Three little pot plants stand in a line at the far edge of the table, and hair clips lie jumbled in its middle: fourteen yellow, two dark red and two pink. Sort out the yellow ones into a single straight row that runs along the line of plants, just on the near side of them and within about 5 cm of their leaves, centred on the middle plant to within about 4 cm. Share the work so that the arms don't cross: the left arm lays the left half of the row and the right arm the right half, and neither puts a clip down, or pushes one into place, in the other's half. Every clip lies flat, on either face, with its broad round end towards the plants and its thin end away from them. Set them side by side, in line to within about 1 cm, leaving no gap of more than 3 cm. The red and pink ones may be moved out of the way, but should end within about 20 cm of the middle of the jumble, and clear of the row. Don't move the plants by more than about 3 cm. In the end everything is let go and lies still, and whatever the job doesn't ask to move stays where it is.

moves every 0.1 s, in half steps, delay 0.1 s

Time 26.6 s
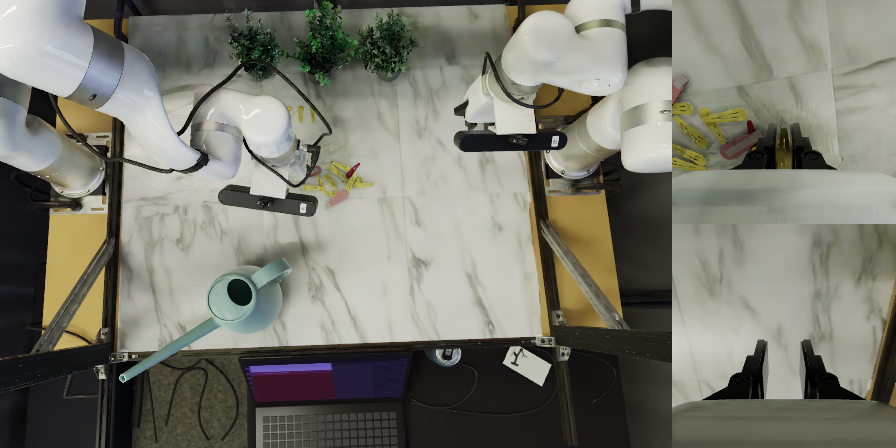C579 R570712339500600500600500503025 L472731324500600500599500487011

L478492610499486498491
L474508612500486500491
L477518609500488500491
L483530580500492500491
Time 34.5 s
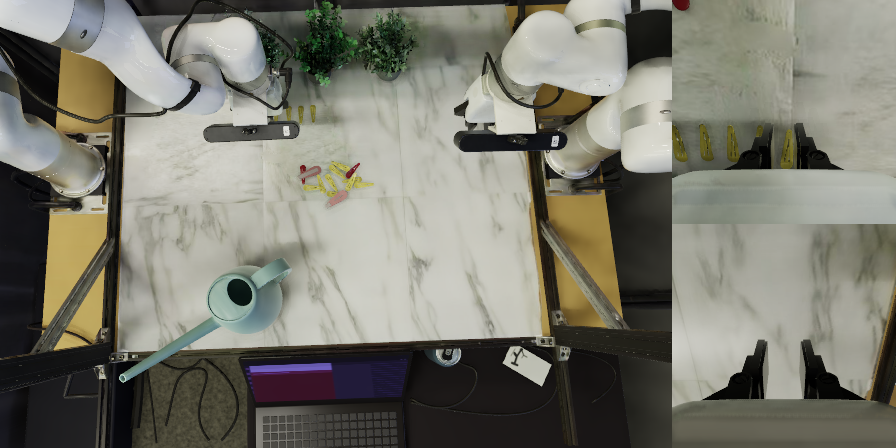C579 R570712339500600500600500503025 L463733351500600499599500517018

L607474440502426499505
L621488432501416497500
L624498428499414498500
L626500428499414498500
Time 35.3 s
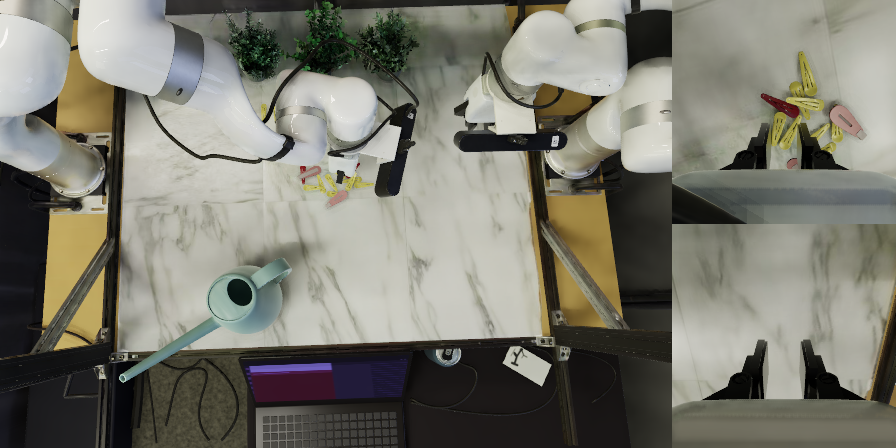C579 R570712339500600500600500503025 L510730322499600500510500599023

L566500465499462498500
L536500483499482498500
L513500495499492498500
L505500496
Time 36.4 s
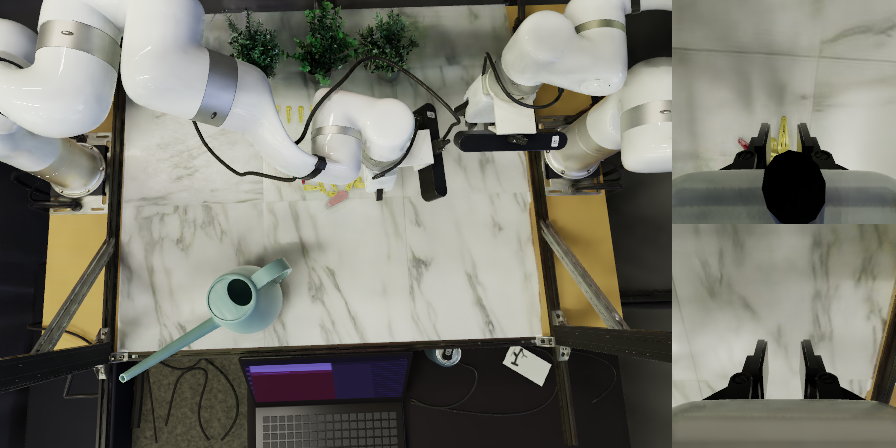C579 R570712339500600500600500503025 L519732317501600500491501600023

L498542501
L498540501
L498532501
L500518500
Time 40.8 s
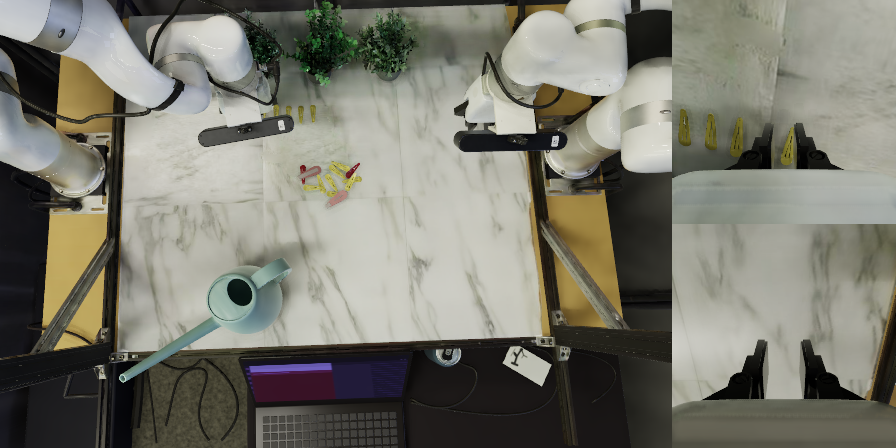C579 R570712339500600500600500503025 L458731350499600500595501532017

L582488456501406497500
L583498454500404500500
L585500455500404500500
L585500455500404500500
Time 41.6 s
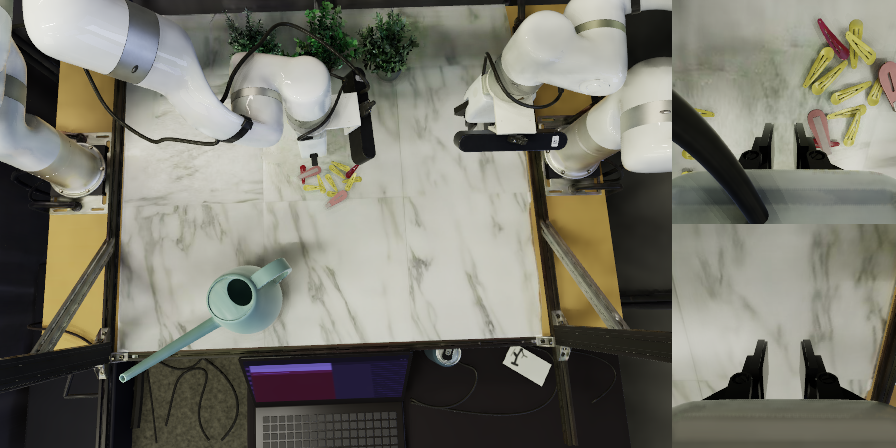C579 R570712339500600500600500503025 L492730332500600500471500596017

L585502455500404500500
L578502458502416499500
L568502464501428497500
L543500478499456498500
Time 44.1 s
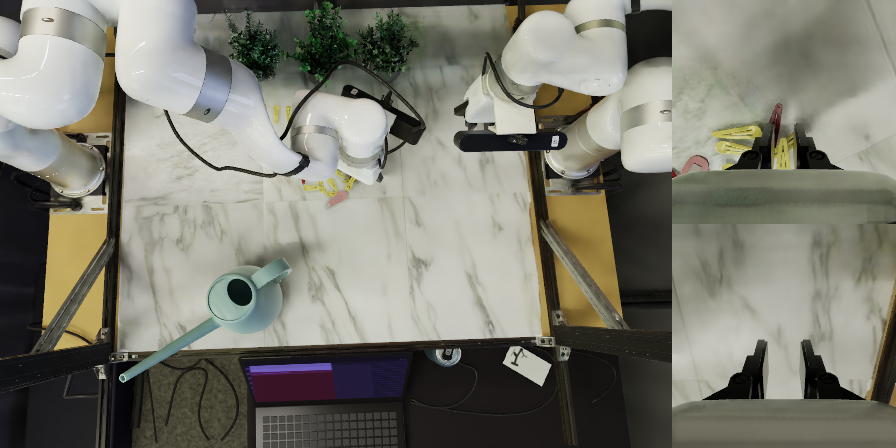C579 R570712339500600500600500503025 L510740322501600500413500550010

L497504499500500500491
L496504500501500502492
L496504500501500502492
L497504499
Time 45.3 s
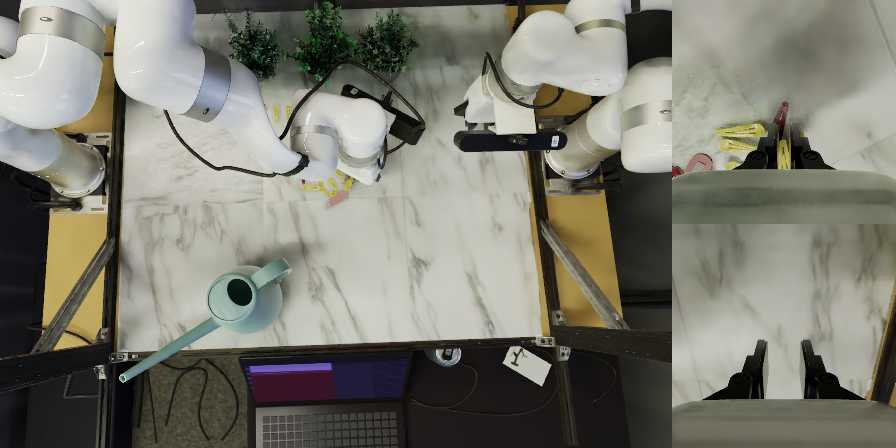C579 R570712339500600500600500503025 L509738322500600500415499552009

L463456519499544498492
L438460534500570500492
L414474543501590502492
L405486547500602500492
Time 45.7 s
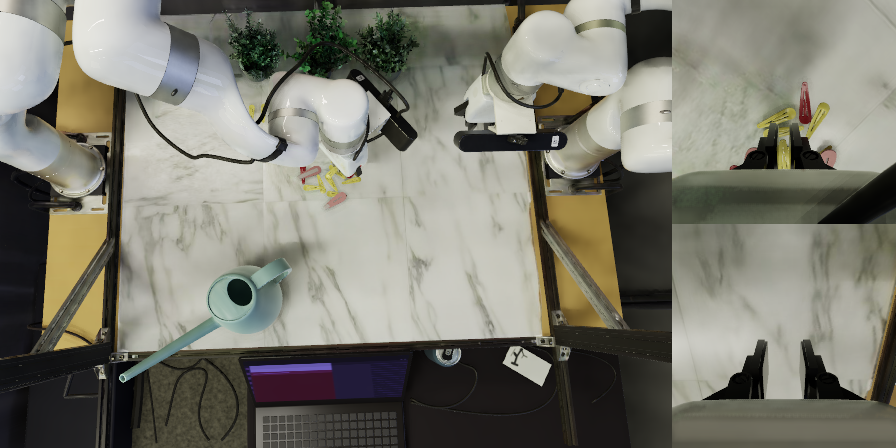C579 R570712339500600500600500503025 L498730328501600500452500588009

L395496549501604502492
L395498549501604502492
L397500550501604502492
L397500550500604500492
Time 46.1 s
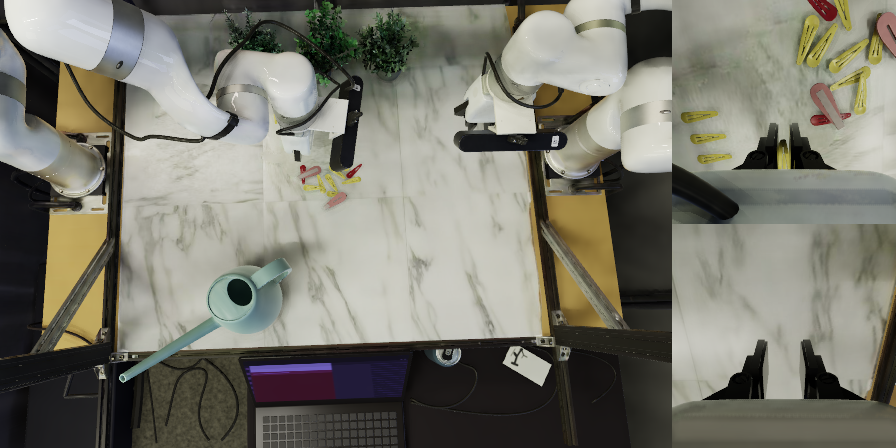C579 R570712339500600500600500503025 L478730338500600500533500594009

L398500547500604500492
L400500547501602502492
L436500528501560502492
L440508527500556500492
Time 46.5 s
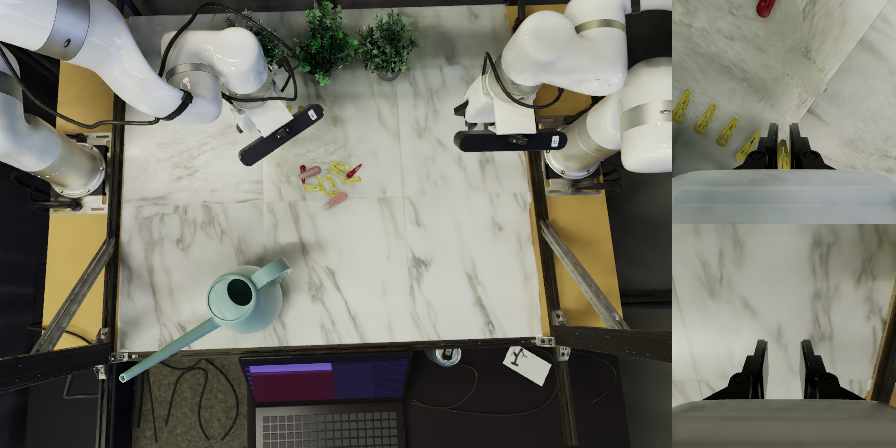C579 R570712339500600500600500503025 L459730347500600500584500554009

L425516539500590500492
L425528534501572502492
L449530523500546500492
L472530511498522501492
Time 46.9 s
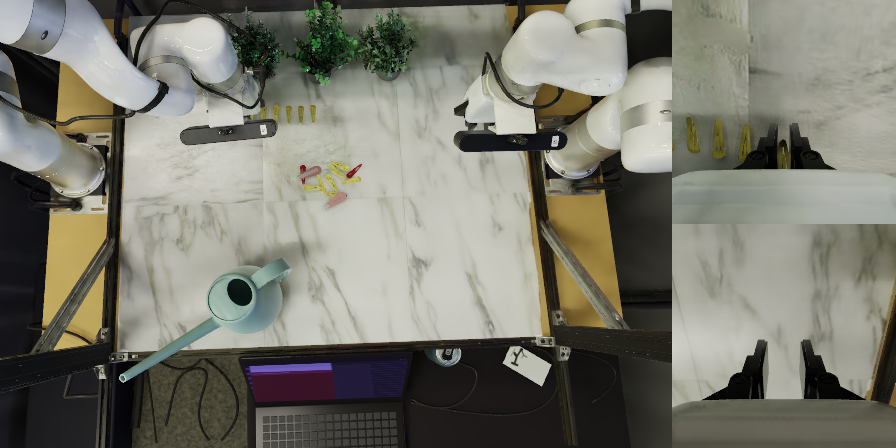C579 R570712339500600500600500503025 L447735353501600500600499501009

L489530504
L498522501
L498516501
L501506502500502500514
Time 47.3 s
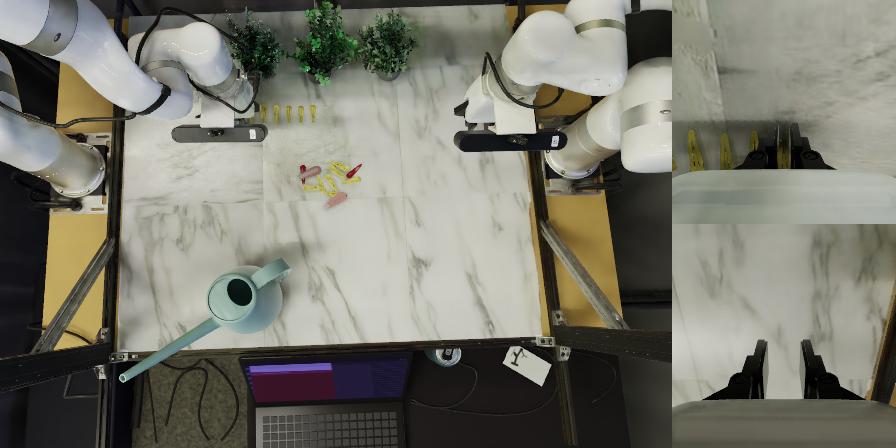C579 R570712339500600500600500503025 L446740354500600500600500500009

L501502502500502500507
L503500501500500500505
hold
hold
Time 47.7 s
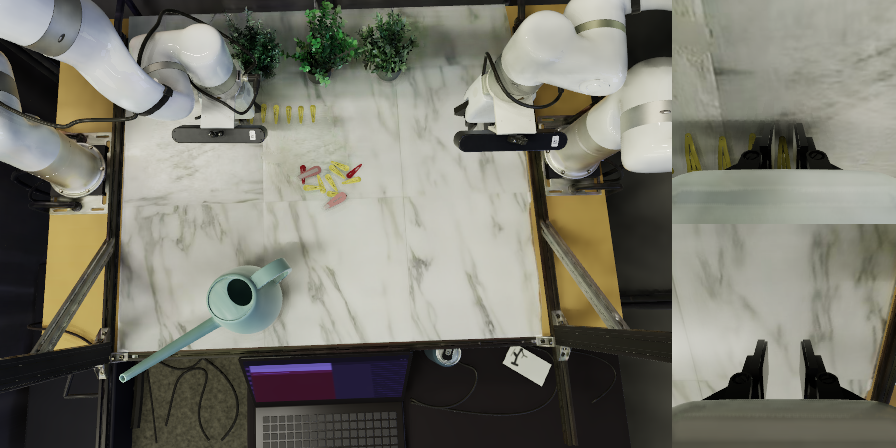C579 R570712339500600500600500503025 L445740354500600500600500499016

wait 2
R493502499500502500500 L500490500
R485504495500506500500 L500482500
R455514490500520500500 L494466496
R428522486500530500500 L488454492
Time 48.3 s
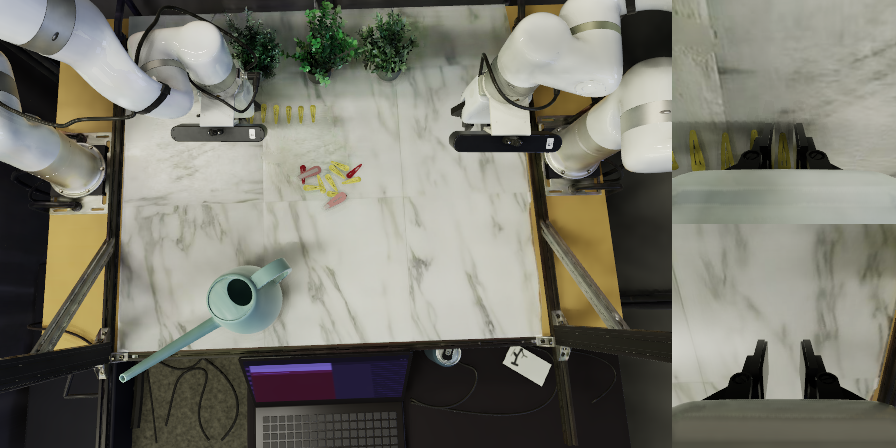C579 R564713338498600500600502494025 L445737353499600499600501500016

R410532480499536496500 L462436474501498497508
R396536477499542496500 L435424457501498497508
R391540475499544496500 L410426443502498499506
R391542475501544497500 L401430436
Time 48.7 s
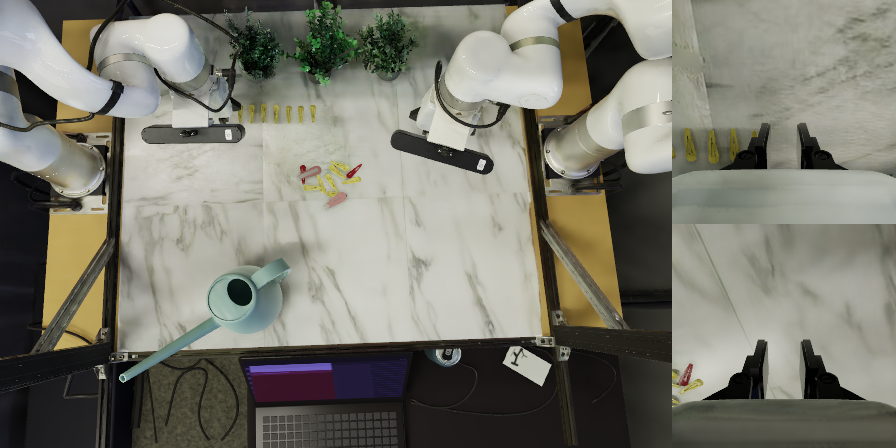C579 R543720333499600500593501463025 L432723345499600500600501502023

R389542476501544497500 L409442440501498497500
R387540477499544498500 L426452450
R399536480500540500500 L453470469
R411532482500532500500 L481484486
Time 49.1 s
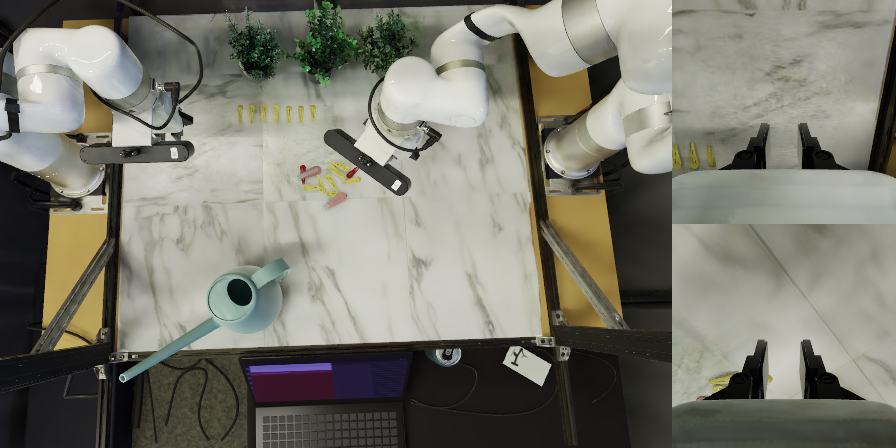C579 R521727329500600500575500434025 L416713335499600500600501503023

R444520488500520500500 L493494494
R472512494500510500500
R490504497
R496502500
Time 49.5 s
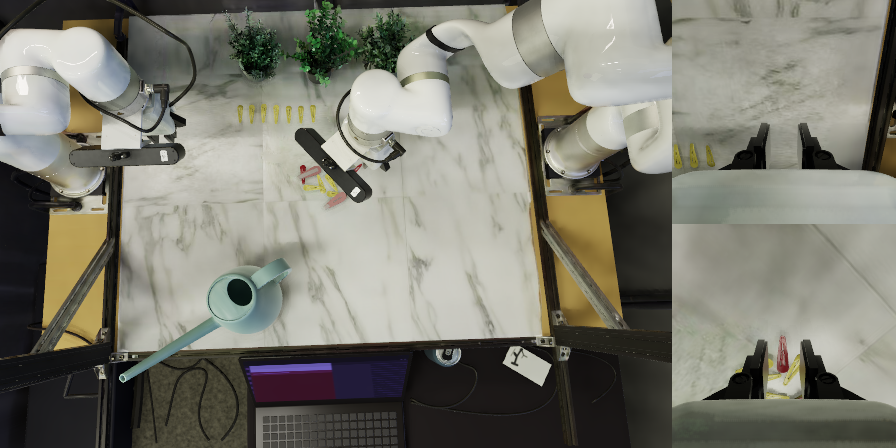C579 R514730327500600500568500427025 L415712334500600500600500503023

hold
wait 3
R499508498
R499518498
R499532498
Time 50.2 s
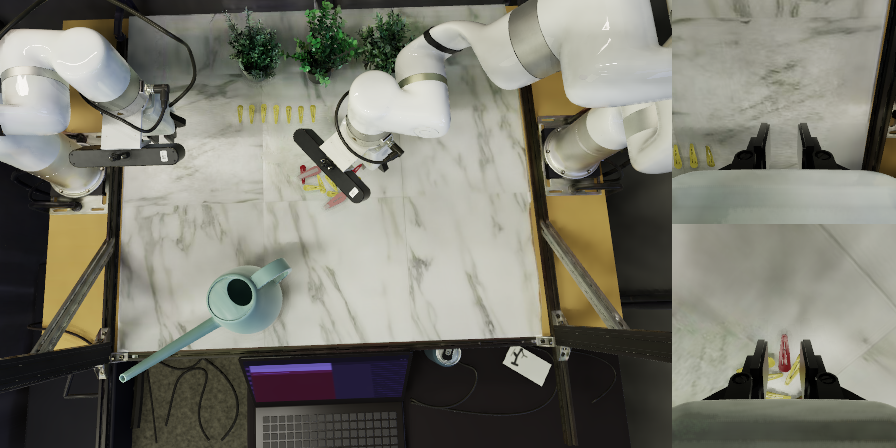C579 R513732327499600500569500427025 L415712334500600500600500503023

R499542498
R503538497
R504528499
R502514499
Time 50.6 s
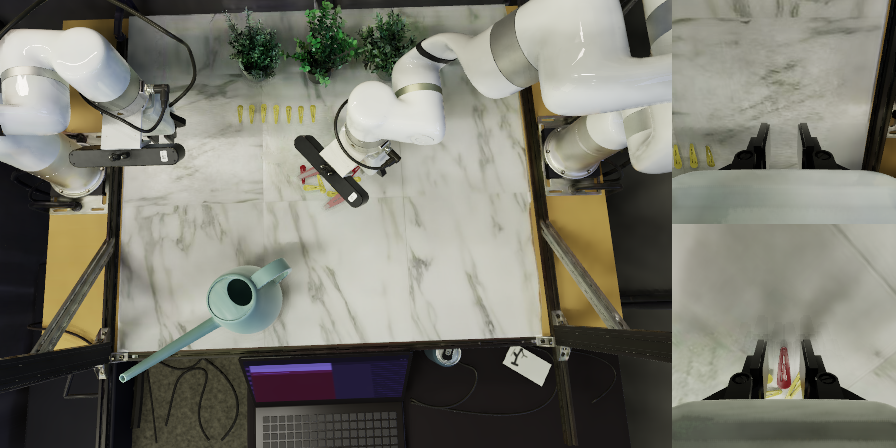C579 R513739327499600500569501427025 L415712334500600500600500503023

R502506499
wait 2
R500502500
R501504502
R501506502
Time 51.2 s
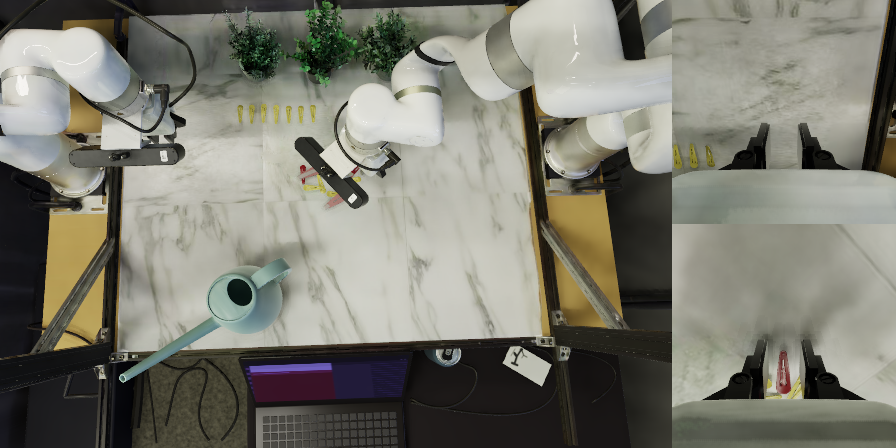C579 R513740327500600500569500427025 L415712334500600500600500503023

R501506502
R501506502
R501506502
R501506502
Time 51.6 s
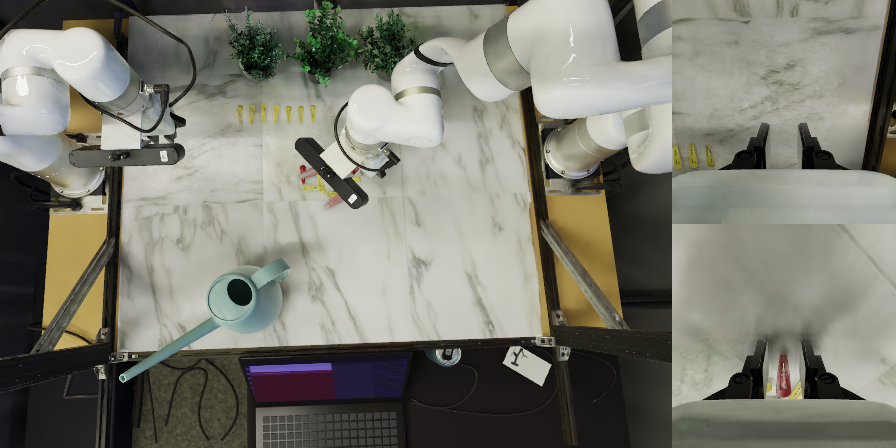C579 R513741327500600500569500427025 L415712334500600500600500503023

R500500500
hold
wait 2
R500500500500500500476
R500500500500500500476
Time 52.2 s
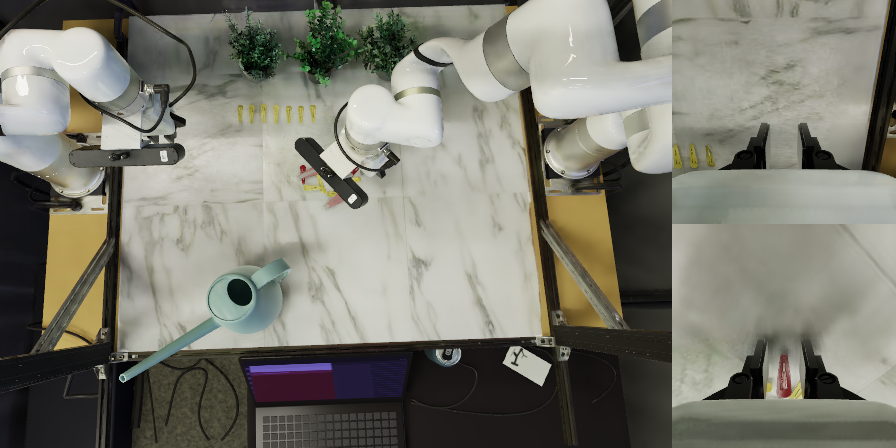C579 R513741327500600500569500427016 L415712334500600500600500503023

R500500500500500500485
R500500500500500500492
R500500500500500500492
R500500500500500500492
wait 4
R500492500
R500482500
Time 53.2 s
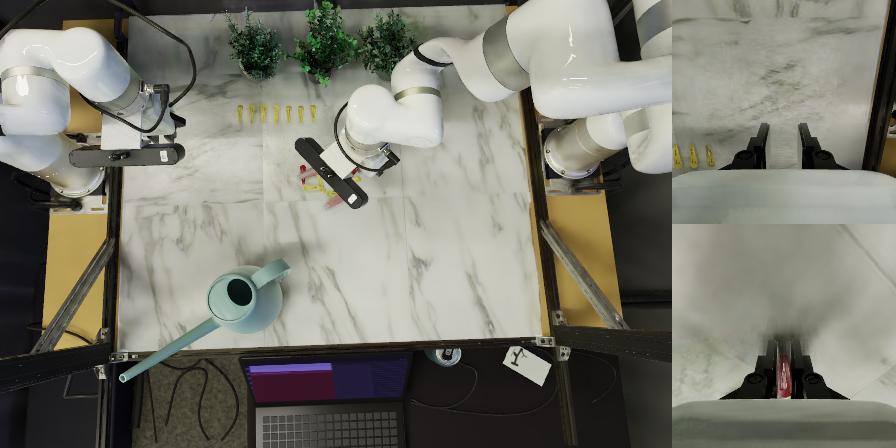C579 R513741327500600500569500427009 L415712334500600500600500503023

R504468505
R509460507
R529468518
R546480529
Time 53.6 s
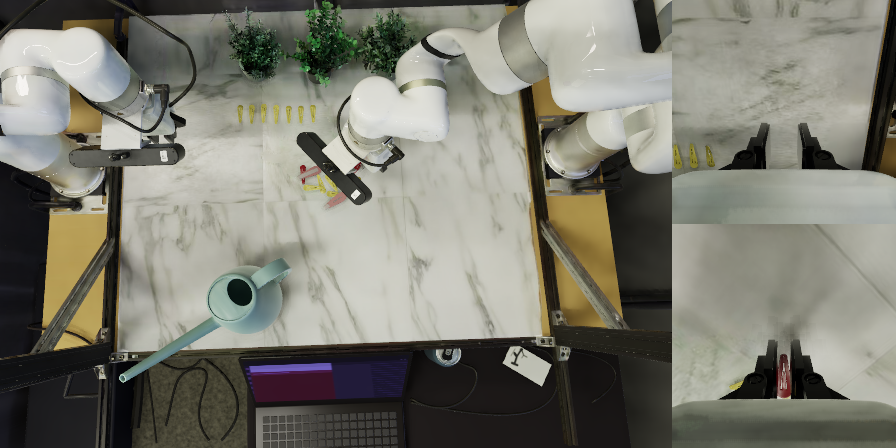C579 R516734329500600500569500427009 L415712334500600500600500503023

R550502527
R541518522
R527530513
R510530504
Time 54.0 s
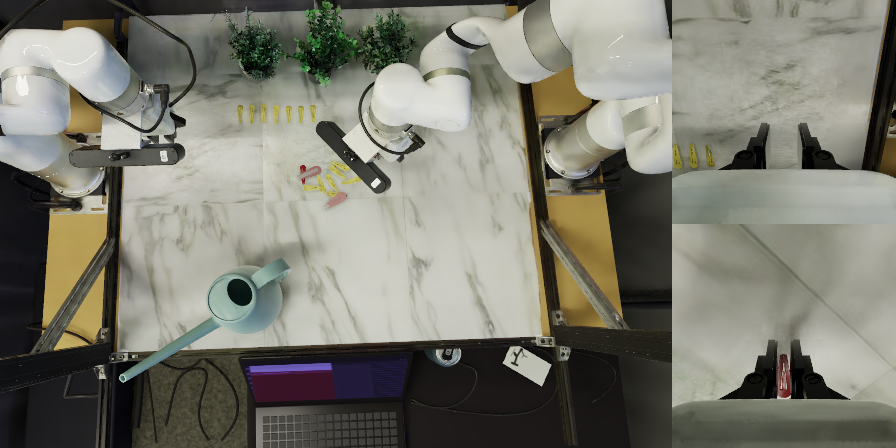C579 R524737333499600500569501427009 L415712334500600500600500503023

R503524501
R503518501
R502508499500500500514
R502504499500500500507
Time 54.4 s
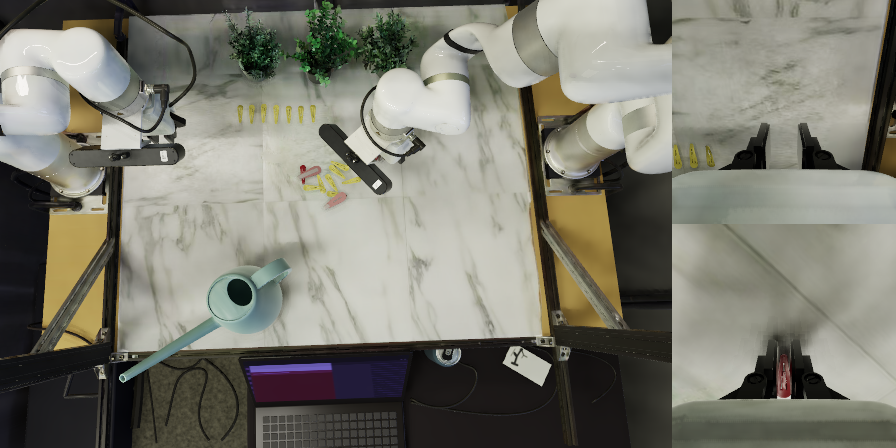C579 R524740333500600500569500427010 L415712334500600500600500503023

R500500500500500500505
hold
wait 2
R498492501
R498482501
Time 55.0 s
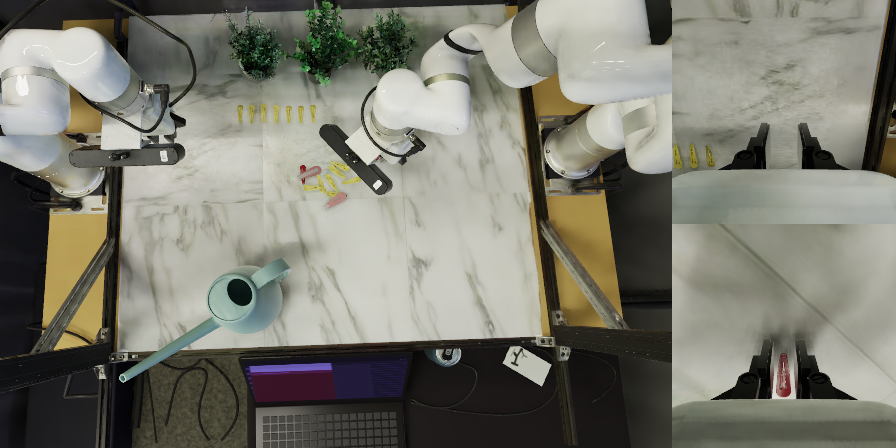C579 R525740333500600500569500427016 L415712334500600500600500503023

R493468494500504500500
R487460490500510500500
R466458469501530502509
R452462450501550502509
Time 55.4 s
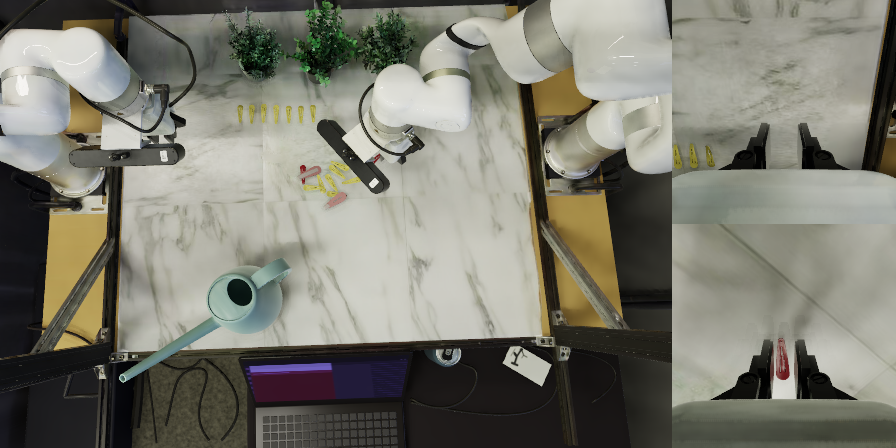C579 R522733330501600500558500419018 L415712334500600500600500503023

R445476443499552503507
R447490444499552503500
R465500462500532500500
R481500480500514500500
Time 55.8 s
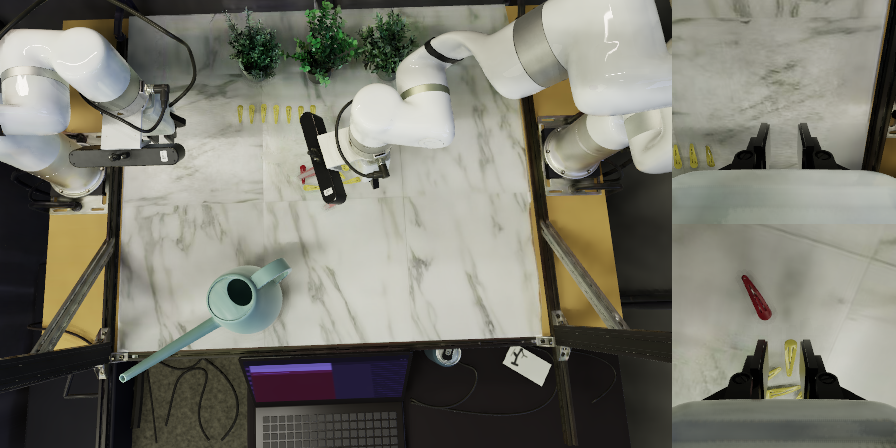C579 R512730320500600500527500404024 L415712334500600500600500503023

R493500494500506500500
hold
hold
hold
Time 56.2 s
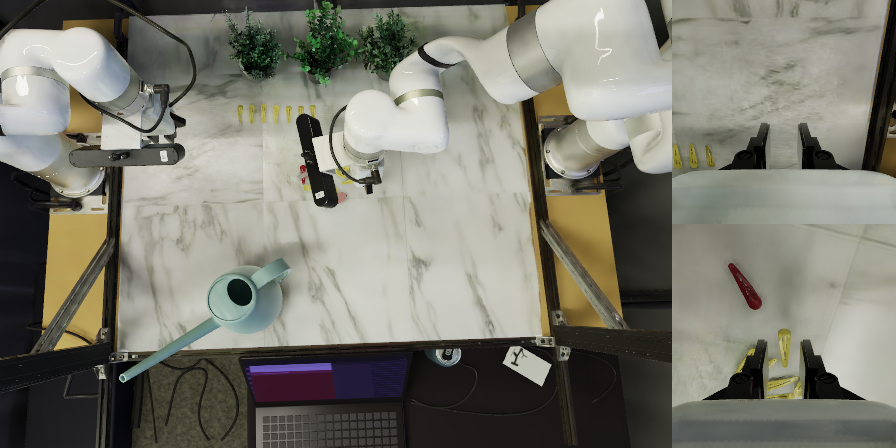C579 R512730319500600500524500403024 L415712334500600500600500503023

R500512500
R500522500
R502534499
R502542499
R504538499
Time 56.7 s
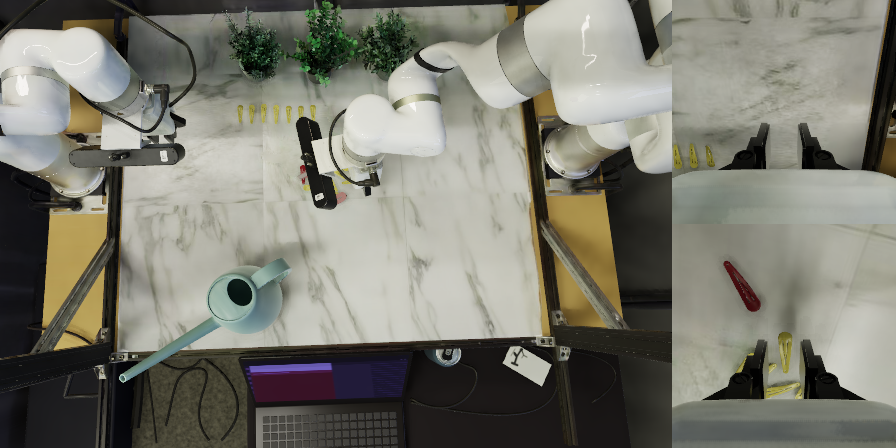C579 R511736319499600500524500403024 L415712334500600500600500503023

R504532500
R502520499
R502514499
R500506500502500499476
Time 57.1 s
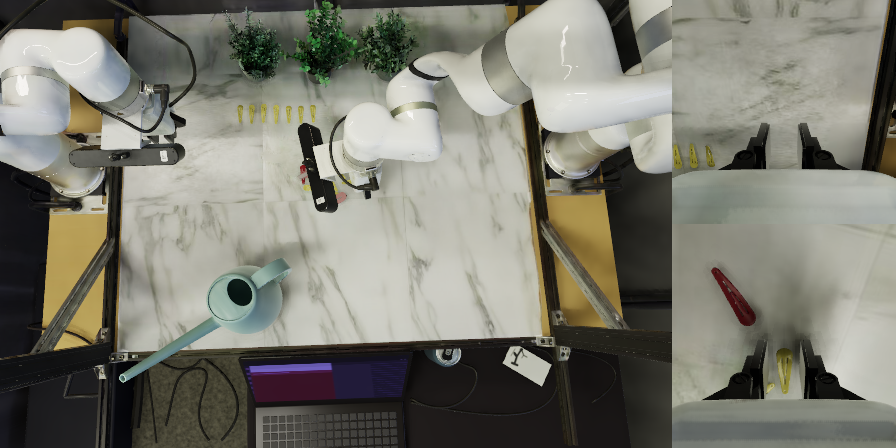C579 R512741319500600500524500403024 L415712334500600500600500503023

R500502500502500499475
R502502499500500500484
R502502499500500500489
R502502499500500500489
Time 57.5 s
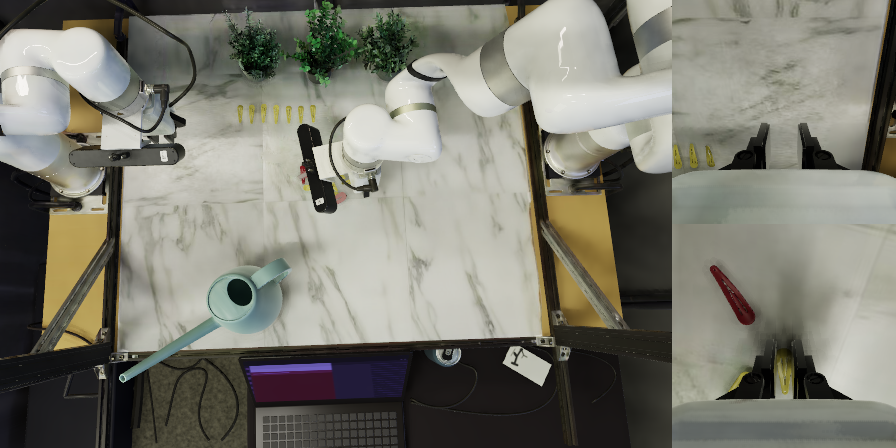C579 R511741319499600500524500403012 L415712334500600500600500503023

R503502501500500500489
R503492501
R502482499
R495466509500492500490
R487456516500486500490
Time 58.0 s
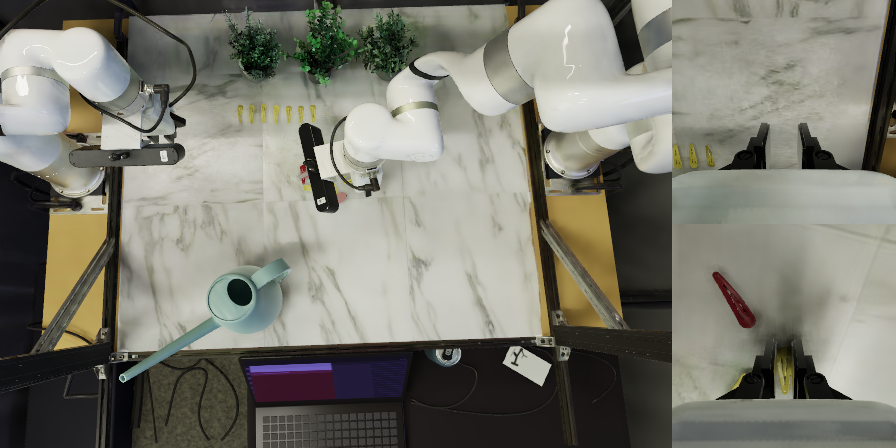C579 R513738319501600501527500404012 L415712334500600500600500503023

R470454549500458500490
R460456578501430497490
R448472607505416496490
R442488618505400496490
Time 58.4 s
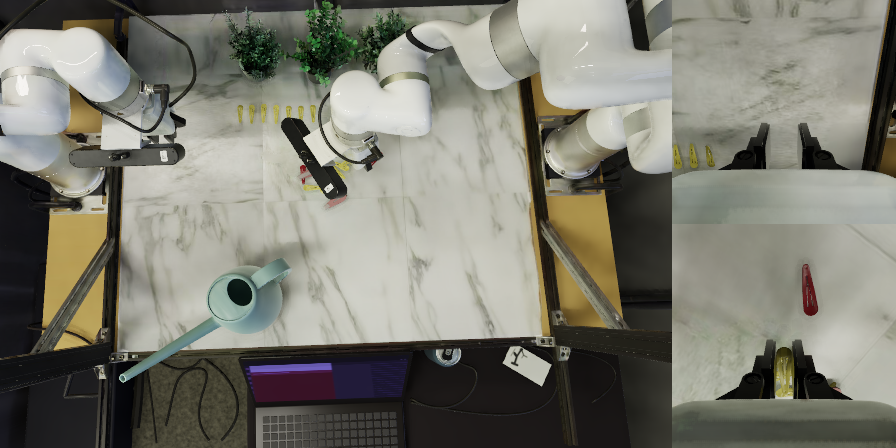C579 R506730334503600503570500429012 L415712334500600500600500503023

R445508619507402495490
R444516618508404499490
R458526588506430500490
R471530561504456500490
